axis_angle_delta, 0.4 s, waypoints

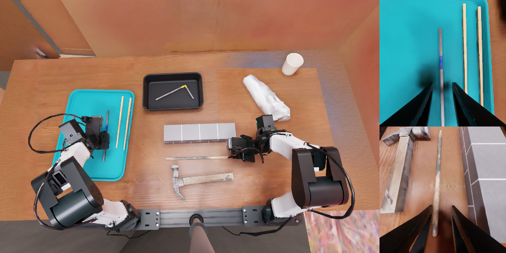R 242 -133 26, 1 66 -75, 100 -1 0, 34. L 327 397 39, 52 -2 -85, -2 -100 1, 35. Camera 30 30 913, 35 0 -94, -3 -100 -1

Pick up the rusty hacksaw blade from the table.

right position: -1.3 -0.1 -1.6; rotation: 0.03 0.96 0.29 1.7; gripper: 3.5
left position: -1.6 0.1 -2.1; rotation: 0.02 0.90 0.44 3.4; gripper: 3.5
